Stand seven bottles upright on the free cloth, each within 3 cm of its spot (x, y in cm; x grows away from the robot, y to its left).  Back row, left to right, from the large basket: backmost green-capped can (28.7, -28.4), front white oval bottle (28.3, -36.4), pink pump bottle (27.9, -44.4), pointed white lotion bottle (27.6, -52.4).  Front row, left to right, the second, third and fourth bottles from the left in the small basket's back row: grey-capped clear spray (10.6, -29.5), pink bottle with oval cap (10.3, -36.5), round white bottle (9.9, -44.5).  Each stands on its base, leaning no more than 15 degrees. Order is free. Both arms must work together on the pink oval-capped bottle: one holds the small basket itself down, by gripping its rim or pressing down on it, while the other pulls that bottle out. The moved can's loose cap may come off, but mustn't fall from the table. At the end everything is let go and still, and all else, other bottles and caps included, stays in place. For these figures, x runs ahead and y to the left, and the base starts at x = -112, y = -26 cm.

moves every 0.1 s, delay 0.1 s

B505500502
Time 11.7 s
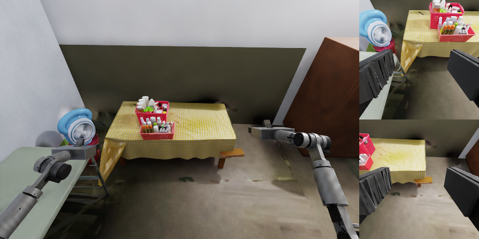C539 R602649412499558581600500502072e608623282 L390665397501560580600500499072e387627266 E500539

R498503499 L499502498 B510499503
R498503499 L498502498 B515499504
R499502500 L498502499 B518499504
L499502499 B519499505
L499501498 B519499505
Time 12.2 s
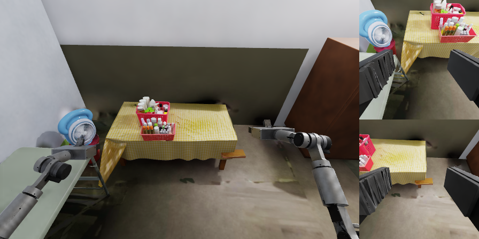C539 R598648414499559581600500501072e604623284 L386665400501560580600500499072e383626268 E500539

B519499505
B518498505
B518498505
B518498505
B519498505
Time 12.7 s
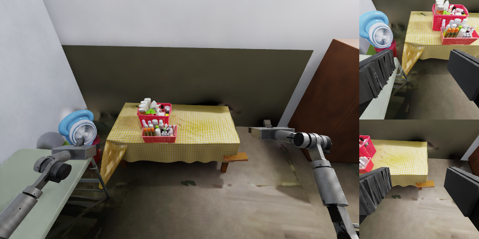C539 R601648411499559581600500501072e607622281 L389664396501560580600500499072e386626265 E500539

B519499505
B519499505
B519499505
B519499505
B519498505
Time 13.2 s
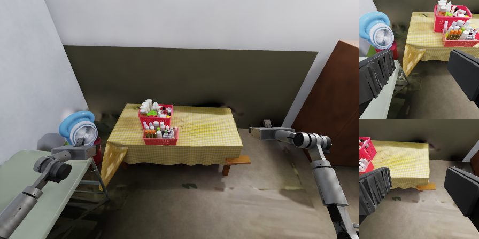C539 R597648412498559581600500503072e605622282 L386664395500560580600500500072e385625264 E500539

B519498505
B519498505
B519499505
B519499504
B519499505
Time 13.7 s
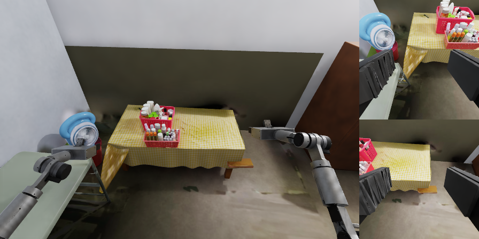C539 R600647413499559581600500502072e607621283 L389663397500560580600500500072e387625265 E500539

B519499505
B518499505
B518499505
B518499505
B519499505
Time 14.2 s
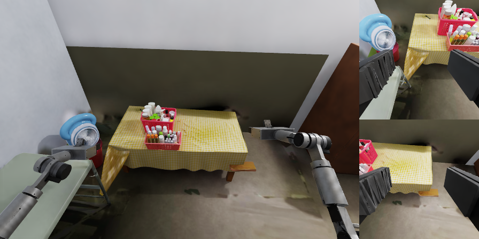C539 R603650412499559581600500501072e609624282 L391666398501560580600500499072e388628266 E500539

B519499504
B519499505
B519499505
B519499505
B519499505
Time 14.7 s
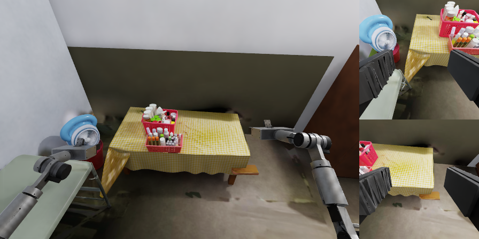C541 R596654410498559581600500503072e605628280 L385670392500560580600500501072e384632261 E500539

B519499505
B519499505
B519499505
B519500505
B519500505
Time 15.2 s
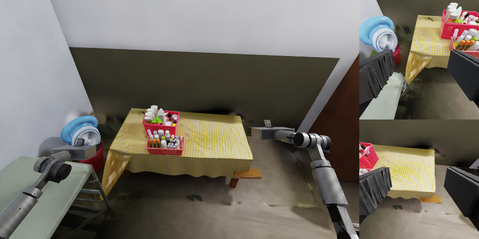C539 R602644414498559581600500502072e609619284 L390661397500560580600500500072e388622266 E500539

B519500505
B519500505
B518500505
B518500505
B518500505
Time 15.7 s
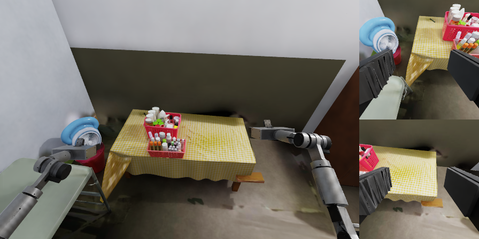C539 R601650411499559581600500501072e607624281 L389666396501560580600500499072e386628265 E500539

B519500505
B519500505
B519500504
B519500504
B519500505
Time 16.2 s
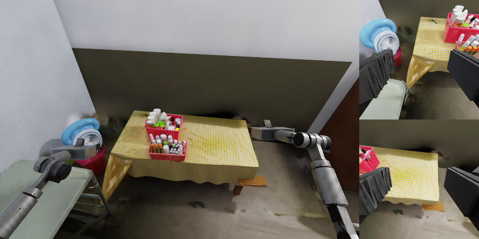C539 R601648416499559581600500502072e608622286 L389664400500560580600500500072e387626269 E500539

B519500505
B519500505
B519500505
B519499505
B519499505
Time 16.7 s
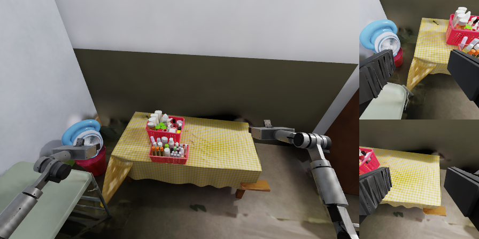C539 R596646414498559581600500503072e604621284 L385662397500560580600500500072e383624266 E500539

B519500505
B519500505
B519500505
B519500505
B519500505
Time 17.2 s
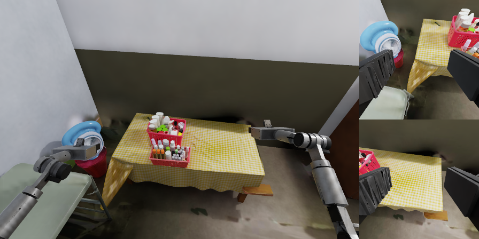C539 R599649414499559581600500502072e605623284 L387665399501560580600500499072e384627268 E500539

B519500505
B519500505
B519500505
B519500505
B519500505
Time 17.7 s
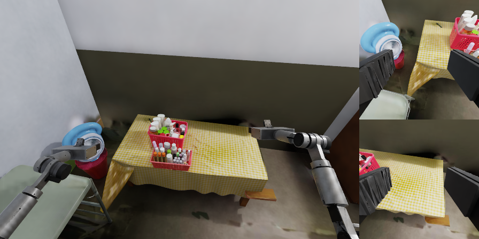C539 R601648414498559581600500502072e609622284 L390664398500560580600500500072e388625266 E500539

B519500505
B519500505
B518500505
B518500505
B519500505
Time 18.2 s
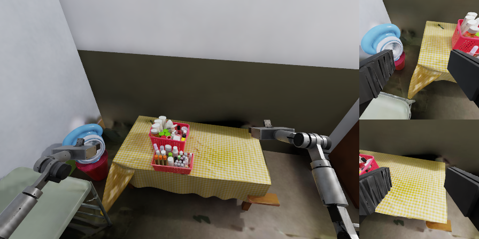C539 R597646411499559581600500502072e604620281 L386662396500560580600500500072e383624264 E500539

B519500505
B519499505
B519499504
B519500505
B519500505
